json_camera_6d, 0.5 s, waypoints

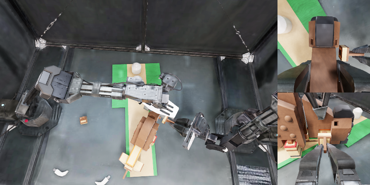R 141 128 797, -84 -32 43, 50 -77 40, 5. L 72 76 766, 7 30 95, 87 44 -20, 39. Camera 867, 1 -44 -90
{"right": {"position": [0.141, 0.128, 0.797], "rotation": [-0.204, -0.550, -0.810, 0.500, -0.770, 0.397], "gripper": 0.005}, "left": {"position": [0.072, 0.076, 0.766], "rotation": [0.481, -0.846, 0.229, 0.874, 0.442, -0.203], "gripper": 0.039}}

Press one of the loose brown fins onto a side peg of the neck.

{"right": {"position": [0.133, 0.124, 0.803], "rotation": [-0.205, -0.548, -0.811, 0.499, -0.771, 0.395], "gripper": 0.000}, "left": {"position": [0.072, 0.076, 0.766], "rotation": [0.481, -0.846, 0.229, 0.874, 0.442, -0.203], "gripper": 0.000}}
